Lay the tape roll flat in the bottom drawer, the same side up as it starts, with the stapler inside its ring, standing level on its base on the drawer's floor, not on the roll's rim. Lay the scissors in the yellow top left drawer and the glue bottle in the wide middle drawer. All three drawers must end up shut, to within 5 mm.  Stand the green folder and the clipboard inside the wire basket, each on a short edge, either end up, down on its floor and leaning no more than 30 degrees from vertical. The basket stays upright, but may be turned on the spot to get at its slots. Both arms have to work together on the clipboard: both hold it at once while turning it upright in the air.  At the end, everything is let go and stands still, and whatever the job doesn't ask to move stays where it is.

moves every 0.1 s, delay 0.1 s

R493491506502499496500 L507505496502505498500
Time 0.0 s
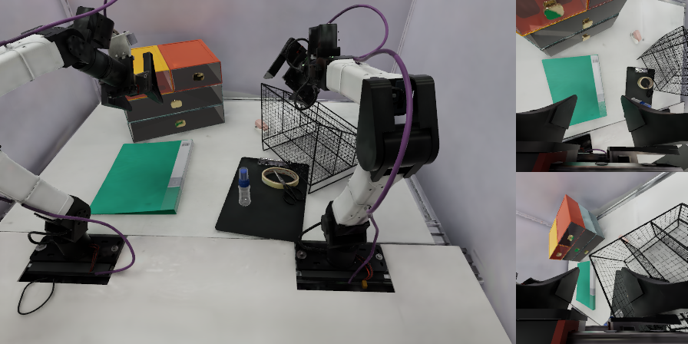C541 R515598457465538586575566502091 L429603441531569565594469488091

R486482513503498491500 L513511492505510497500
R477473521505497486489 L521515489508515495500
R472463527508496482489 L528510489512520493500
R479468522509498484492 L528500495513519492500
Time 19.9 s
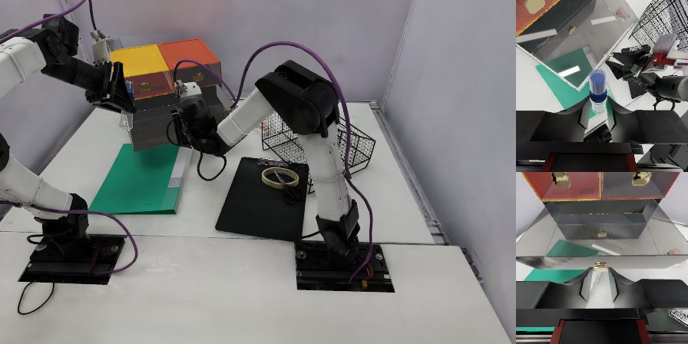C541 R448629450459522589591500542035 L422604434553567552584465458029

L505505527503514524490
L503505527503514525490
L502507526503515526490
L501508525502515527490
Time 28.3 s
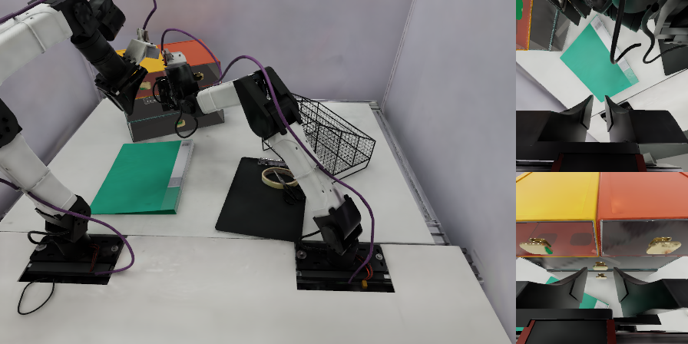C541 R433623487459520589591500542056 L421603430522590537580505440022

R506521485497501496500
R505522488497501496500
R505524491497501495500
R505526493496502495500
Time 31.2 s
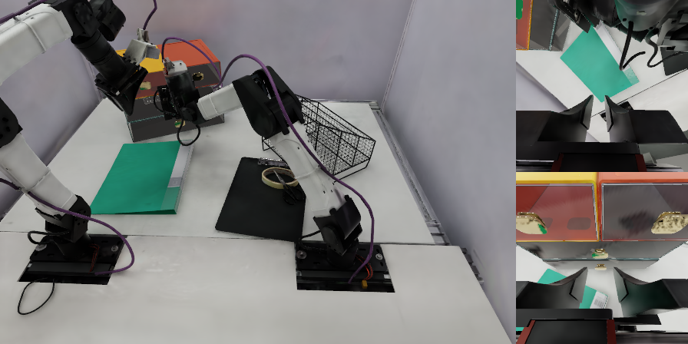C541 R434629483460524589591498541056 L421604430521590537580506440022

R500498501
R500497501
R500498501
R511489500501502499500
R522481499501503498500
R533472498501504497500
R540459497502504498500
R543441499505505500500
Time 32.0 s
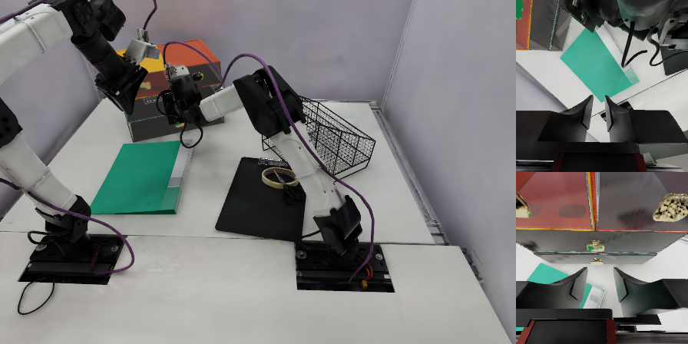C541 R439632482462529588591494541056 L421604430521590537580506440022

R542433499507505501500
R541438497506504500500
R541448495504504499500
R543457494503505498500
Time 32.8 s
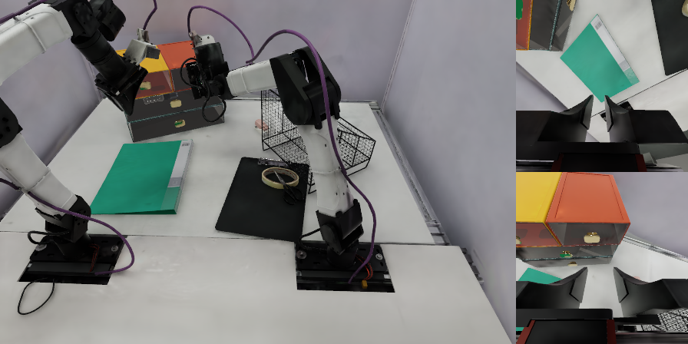C541 R462610483471526592594489532056 L421604430521590537580506440022

R546463490501506499500 L524515496499507501500
R546466489500506500500 L530521496498509501500
R547470488499506500500 L534523498499510501500
R548472487498507500500 L539525499499510501500
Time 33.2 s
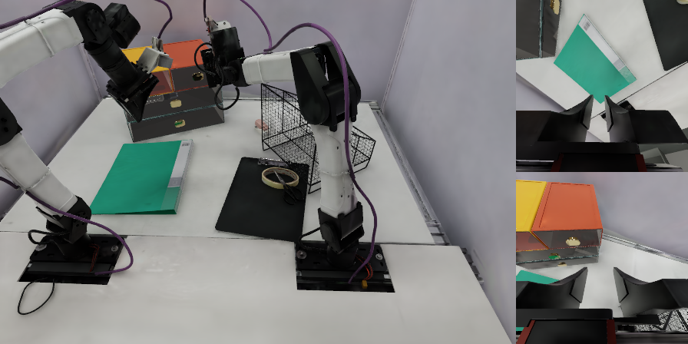C541 R475601482478526594596488526056 L428608427523592532573506431022

R534479489499505501500 L529518501500506500500
R533481488498505502500 L529517501501505500500
R535483487498506502500 L531518501501506499500
R542483485496507503500 L539522498500509500500
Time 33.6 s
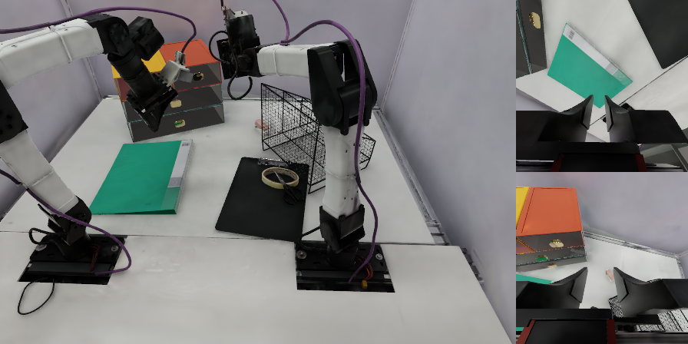C541 R487596482484528595597487520056 L437614425525593528564506423022

R533482486498505503500 L530519499499506499500
R536481487498506505500 L530519500499506499500
R536484485497507506500 L531519499500506499500
R541487484496508506500 L539522497499509500500
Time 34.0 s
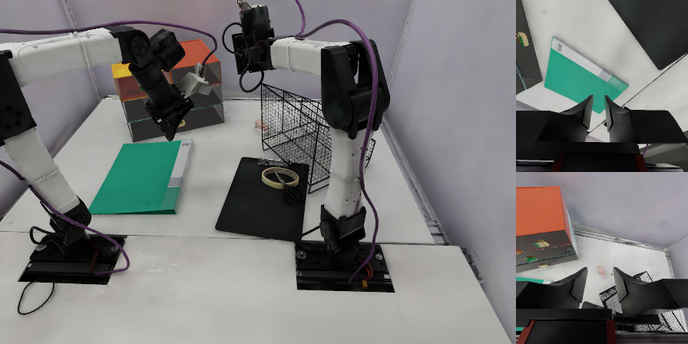C541 R499592480491530595598488514056 L447620424526594524555506417022

R530489485497506505500 L532519497499507500500
R533488485497507506500 L531519498499507500500
R534488484496507506500 L532516499500508498500
R540489483495508507500 L540519497500511498500
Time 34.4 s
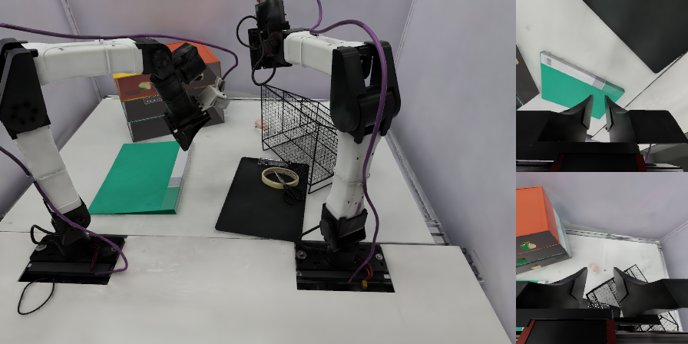C541 R509590479497534594599491507056 L456627422525595518546505412022

R530488485497506506500 L533514498500509498500
R529484486498506506500 L535512499500510498500
R524483486499505506500 L539510500500510496500
R526482486499506507500 L547512499500513496500
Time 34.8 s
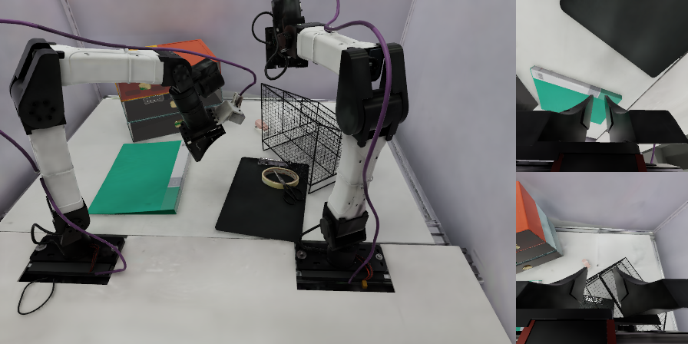C541 R520590476503539592600493500056 L464634420524596514537504407022

R520480488501504506500 L537510498500510496500
R513477491503503506500 L536512496499511497500
R503477493504501505500 L537511497499511497500
R497477495505500505500 L546514496498513497500
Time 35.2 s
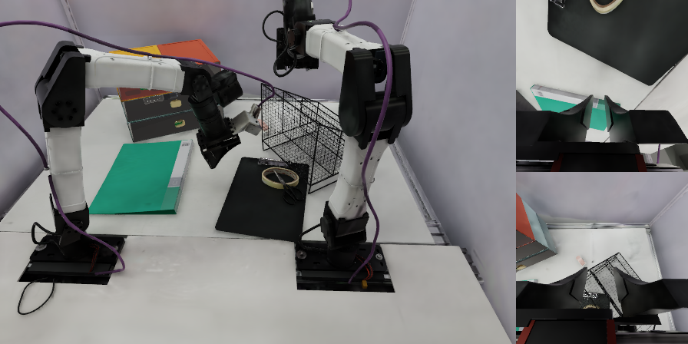C541 R527591475507543590600494495056 L473639418524597511527504404022

R497478495505500504500 L537512495498511497500
R498478496505500504500 L535513494498511497500
R498479496505500504500 L536512494498511497500
R498483497504500503500 L544514495498513497500
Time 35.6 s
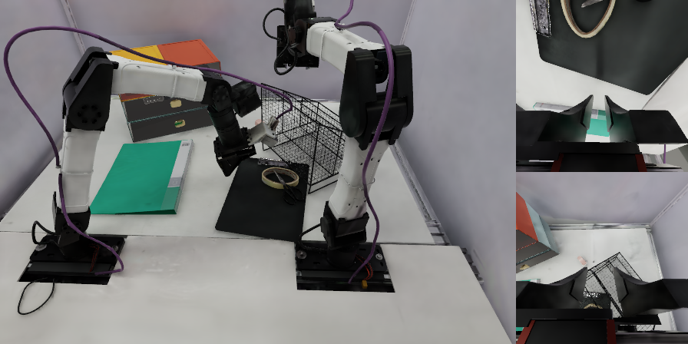C541 R527589474506542590600496495056 L483645417524597506516503401022

R499492498 L535512494498511498500
L530518493497509499500
R498507501 L527521494497508499500
R499507501 L524515498498506497500
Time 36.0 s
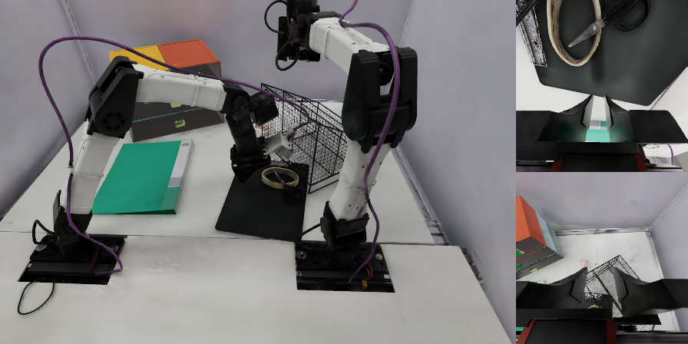C541 R527584473505539592600499495056 L493651416524597503506502400022

R499506501 L520520497498504498500
R499506501 L516522498498503497500
R499506501 L515521500499501496500
R499506501 L513521501499501496500
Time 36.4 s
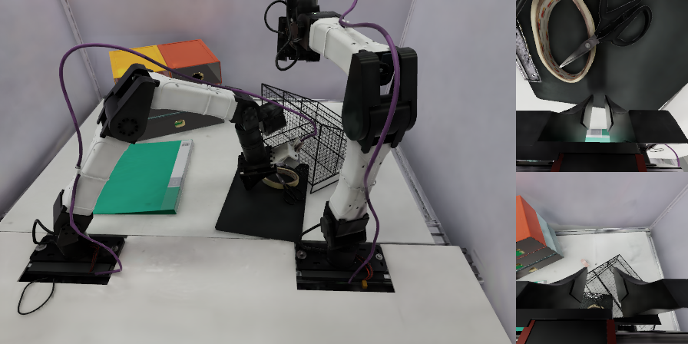C541 R527584473505539592600499495056 L496658415522597501502501400022

R500506501 L510514500499500496500
R500506501 L507509498498500497500
R500506501 L494510496498500497500
R500505501 L482510493498500497500
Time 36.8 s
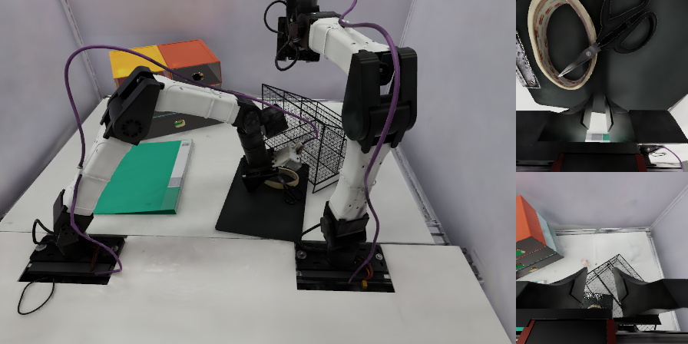C541 R526584473505539592600499495056 L497660416523597502501501400022

R500505501 L468510490498500497500
R500503500 L457510488497500500500
R501502500 L449511486496500503500
L447511488496500504500
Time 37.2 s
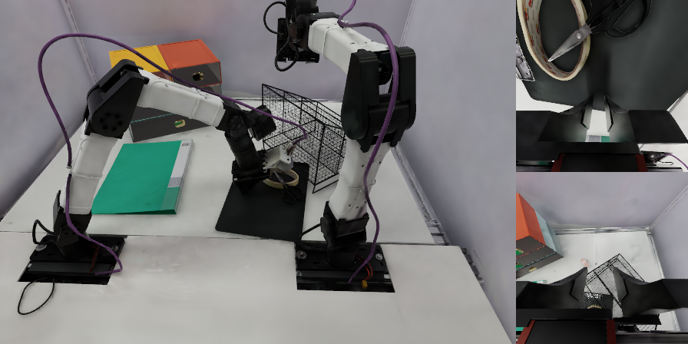C541 R526585473505540592600499495056 L492660414530595504500504400022

L458510491496499504500
L460510492496499505500
L463510492495499505500
L460510491495500505500
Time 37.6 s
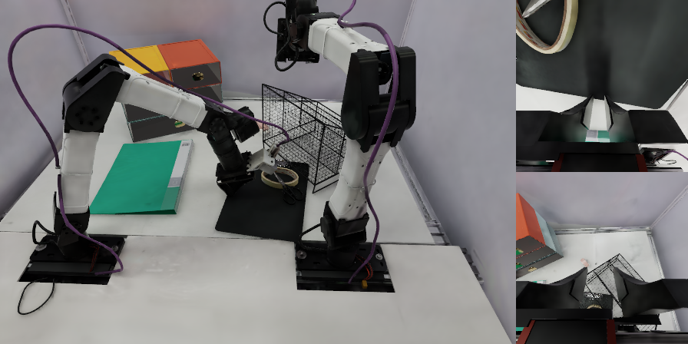C541 R526585473505540592600499495056 L483660412531595504500504400022

L463510492495499506500
L467509492496499505500
R500500500 L500500500500500500500
L500500500
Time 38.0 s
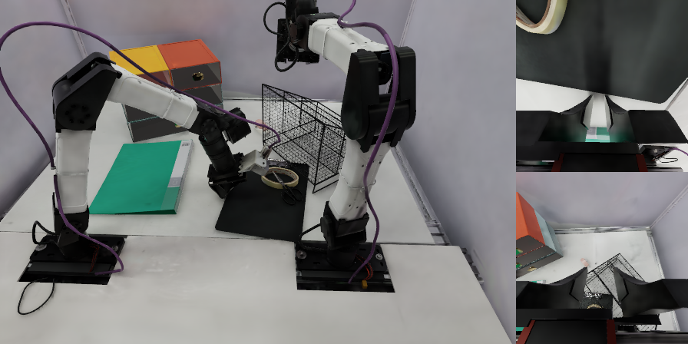C541 R526585473505540592600499495056 L478660411530595503500504400022

L503500500
L502500502
L502500502
L502500502
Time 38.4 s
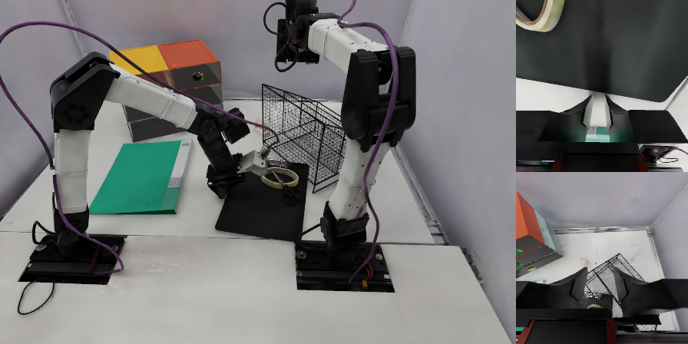C541 R526586473505540592600499495056 L478660411530595503500504400022

hold
hold
hold
hold
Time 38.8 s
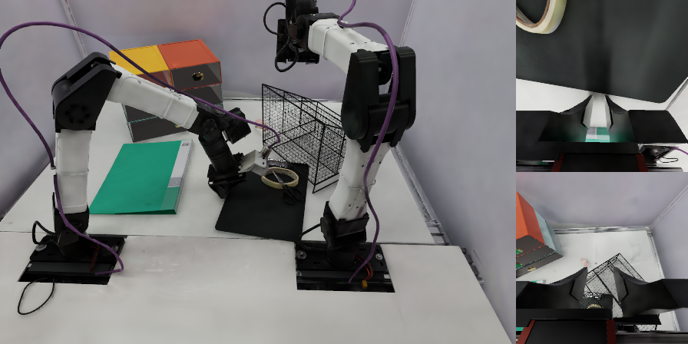C541 R526586473505540592600499495056 L478660411530595503500503400022

L501488506500500498500
L503476512499500496500
L510475523498502489500
L516479531497503482500
L518488534496505477500
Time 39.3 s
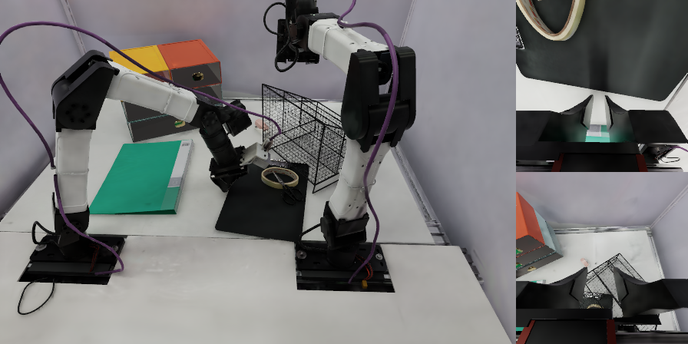C541 R526586473505540592600499495056 L480656415533594503500504400022

L524492533496507474500
L530494532496509471500
L533496530496510469500
L534494531496510468500
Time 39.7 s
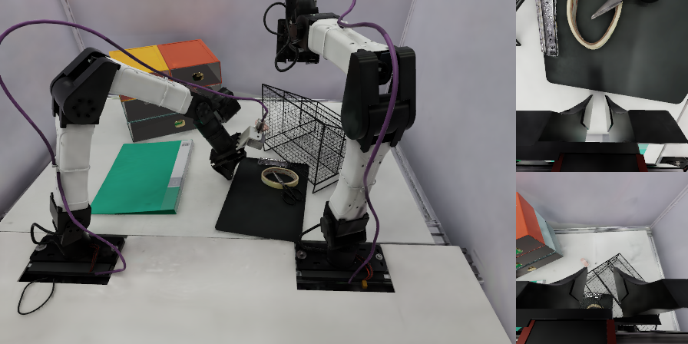C541 R526586473505540592600499495056 L483656426551586499499500400022

L535490533497510467500
L536487533498510466500
L537484533499510466500
L529483523500509473500
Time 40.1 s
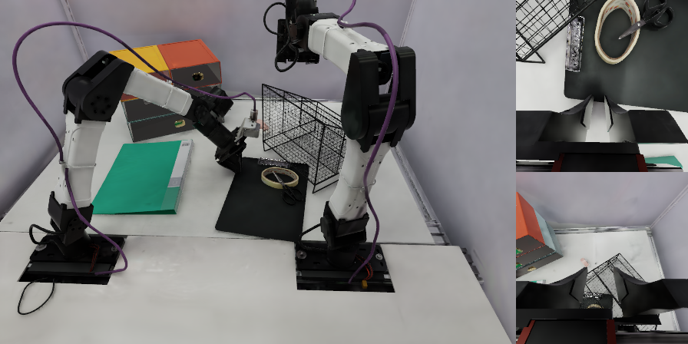C541 R526586473505540592600499495056 L490658437570571493495496400022

L526485519500508476500
L522485515499508478500
L521486516499507479500
L516486515499506482500
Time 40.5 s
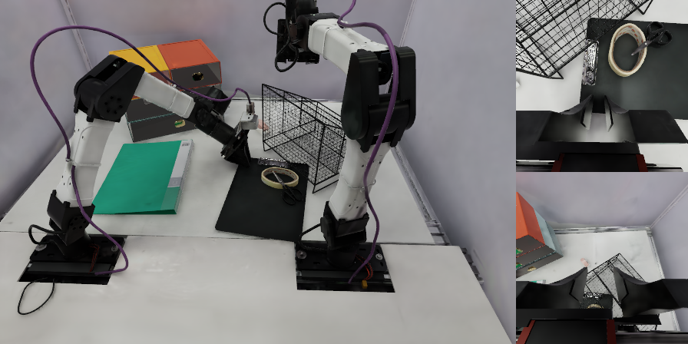C541 R526586473505540592600499495056 L496657443582556489489497401022

L513486513499505484500
L511487509498504486500
L511487508498504487500
L509487508498503488500
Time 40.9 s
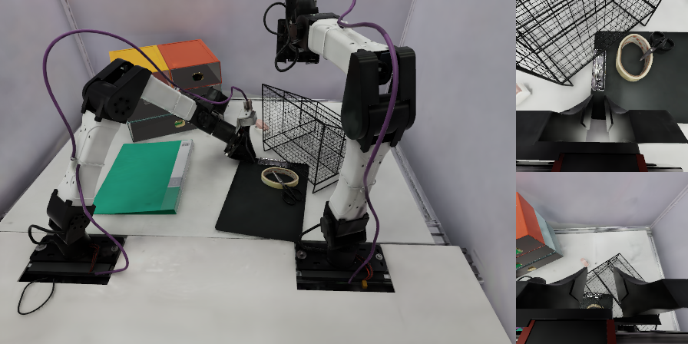C541 R526586473505540592600499495056 L499657448587547487486498401022

L509487508498503489500
L508488508498503489500
L507488507498503490500
L504488504498503492500
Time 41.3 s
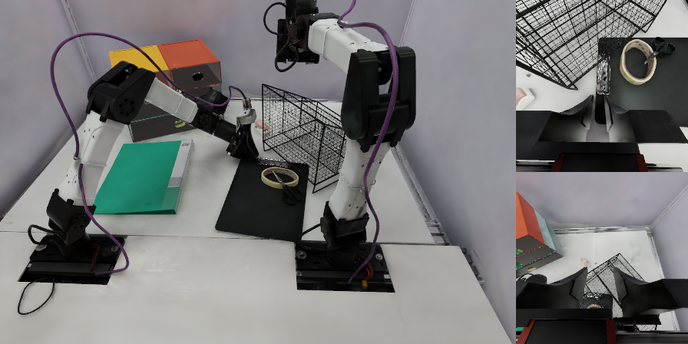C541 R526586473505540592600499495056 L501657450590541485484499401022

L502488502498502494500
L502488500498502495500
L502488500499502495500
L502489500499502495500
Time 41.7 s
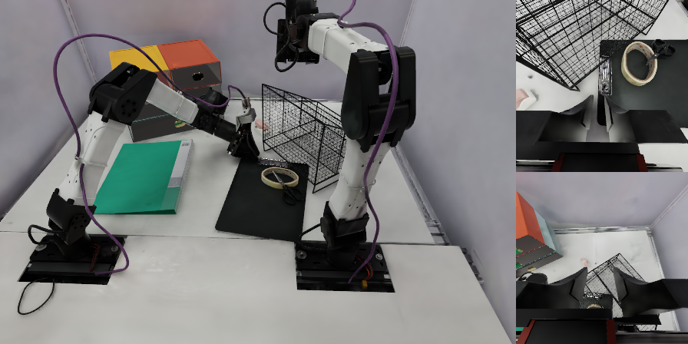C541 R526586473505540592600499495056 L502656451591538484484498401022

L501490500499501496500
L500492501499501497500
L500495500
L500497500
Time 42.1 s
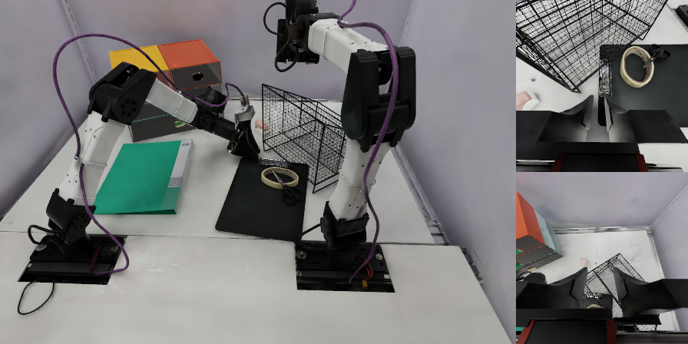C541 R526586473505540592600499495056 L502654451592535483483498402022

hold
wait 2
L506501499
L511503498501499500500
L515507497
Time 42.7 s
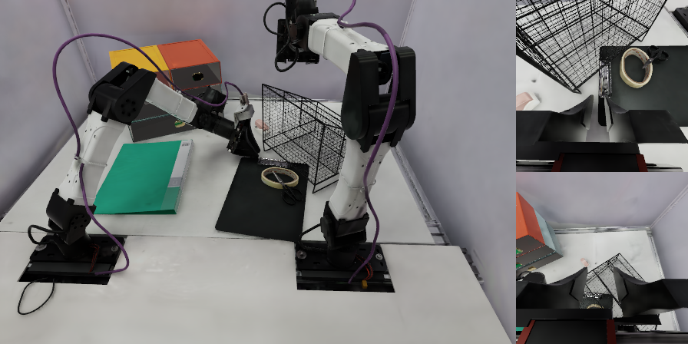C541 R526586473505540592600499495056 L502653451593534483482498402022

L515511498
L514517496
L511520496
L508517498501498502500
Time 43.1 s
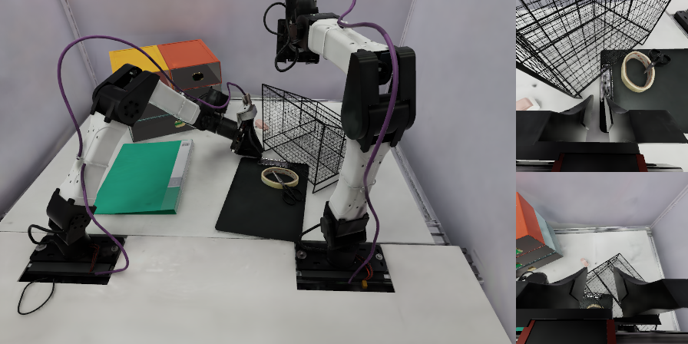C541 R526586473505540592600499495056 L505654451593532482482498402022

L505513500502498502500
L504510500502498502500
L504509499501498502500
L503509499501498503478
